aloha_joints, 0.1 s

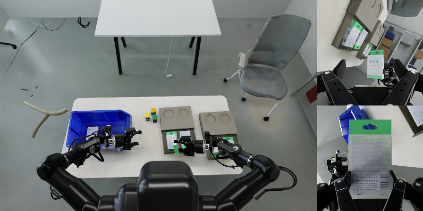R joints 74 -55 -23 92 -6 41 17, 323 -112 221, 16 91 -39, -48 -27 -84, 66. L joints -74 52 18 -92 -7 -33 -5, 369 100 230, 28 -86 -42, 48 -26 84, 88. Camera 1 8 1275, 49 -2 -87, -1 -100 1
[-1.288, 0.902, 0.316, -1.604, -0.120, -0.568, -0.083, 0.99, 1.287, -0.966, -0.398, 1.607, -0.113, 0.720, 0.291, 0.75]

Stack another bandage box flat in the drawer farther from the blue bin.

[-1.336, 0.948, 0.329, -1.557, -0.086, -0.606, -0.019, 1.00, 1.300, -0.994, -0.409, 1.561, -0.169, 0.744, 0.267, 0.71]
